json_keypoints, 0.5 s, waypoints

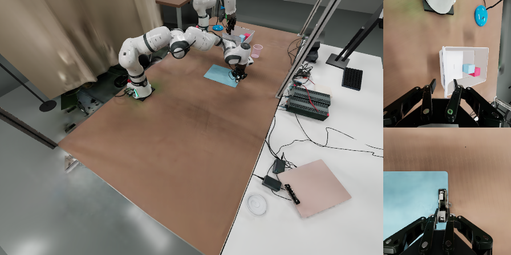R 629 11 20, -1 26 -97, 100 3 0, 26. L 356 433 196, 5 44 -90, 10 89 45, 53. Camera 857 -1151 898, -30 48 -82, 86 51 -1
{"right": {"points": [630.8, -20.3, 136.0, 606.3, 9.8, 20.1, 652.7, 11.4, 20.0]}, "left": {"points": [349.3, 380.2, 303.4, 359.4, 465.7, 212.2, 351.9, 401.0, 179.7]}}

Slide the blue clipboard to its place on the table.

{"right": {"points": [630.0, -20.7, 134.1, 618.4, 9.8, 18.1, 638.9, 10.4, 18.1]}, "left": {"points": [353.1, 390.5, 262.0, 362.0, 478.5, 173.1, 354.9, 414.8, 139.0]}}
